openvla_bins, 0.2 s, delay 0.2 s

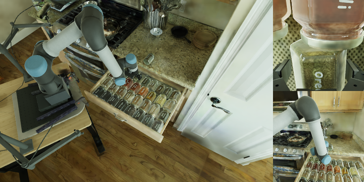R -12 -122 1428, 10 41 91, -84 -45 30, 70. Camera 1017, -1 -53 -84

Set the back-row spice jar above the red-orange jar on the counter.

128 128 127 128 128 127 66
